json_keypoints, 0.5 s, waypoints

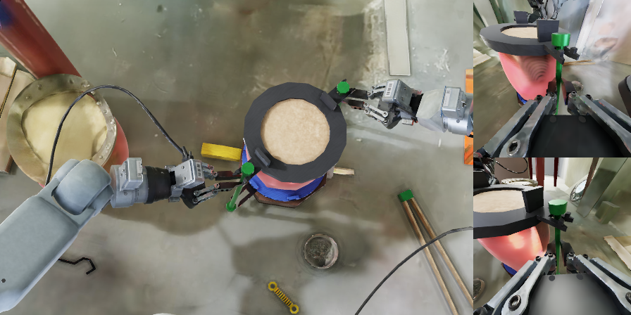R 530 -99 232, 15 87 -47, 99 -9 13, 10. L 328 66 230, 29 -88 -37, -94 -34 9, 10. Camera 133 39 1247, 23 4 -97, 18 -98 0
{"right": {"points": [512.1, -203.8, 288.0, 514.8, -97.8, 229.8, 544.8, -100.7, 233.9]}, "left": {"points": [293.9, 172.4, 274.0, 314.0, 61.1, 231.2, 342.5, 71.5, 228.4]}}

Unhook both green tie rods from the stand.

{"right": {"points": [537.0, -223.7, 290.1, 541.7, -116.1, 236.3, 561.6, -118.0, 238.0]}, "left": {"points": [267.6, 192.0, 275.9, 294.4, 80.9, 237.9, 313.2, 87.6, 236.8]}}
